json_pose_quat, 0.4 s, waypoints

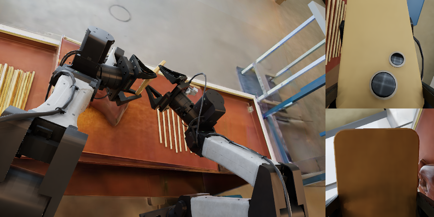R 384 -173 214, 88 47 -12, -24 21 -95, 75. L 342 -112 238, -2 -98 -20, 20 -20 96, 76. Camera 7 200 728, 40 -53 -75, -26 -85 47
{"right": {"position": [0.384, -0.173, 0.214], "rotation": [0.614, -0.576, 0.476, -0.254], "gripper": 0.075}, "left": {"position": [0.342, -0.112, 0.238], "rotation": [0.628, 0.771, 0.074, -0.072], "gripper": 0.076}}

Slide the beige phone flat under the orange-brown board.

{"right": {"position": [0.385, -0.172, 0.222], "rotation": [0.623, -0.575, 0.460, -0.265], "gripper": 0.063}, "left": {"position": [0.343, -0.113, 0.243], "rotation": [0.629, 0.770, 0.075, -0.072], "gripper": 0.063}}
